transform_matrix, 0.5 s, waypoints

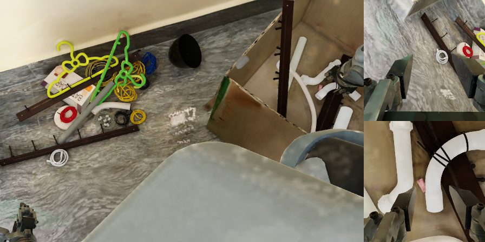R 109 -740 53, 17 -19 -97, -98 9 -19, 43. L 427 158 258, 69 -12 -71, 33 -82 47, 47. Camera 58 -1 1202, 25 -27 -93, -72 -69 0
right matrix: -0.122 -0.977 0.174 0.109 -0.979 0.090 -0.186 -0.740 0.166 -0.193 -0.967 0.053; gripper: 0.043
left matrix: 0.639 0.330 0.694 0.427 0.559 -0.820 -0.125 0.158 0.528 0.468 -0.709 0.258; gripper: 0.047

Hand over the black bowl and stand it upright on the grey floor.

right matrix: 0.066 -0.886 0.458 0.156 -0.860 -0.283 -0.424 -0.615 0.506 -0.366 -0.781 0.193; gripper: 0.044
left matrix: 0.640 0.329 0.694 0.427 0.559 -0.820 -0.126 0.158 0.528 0.468 -0.709 0.258; gripper: 0.046
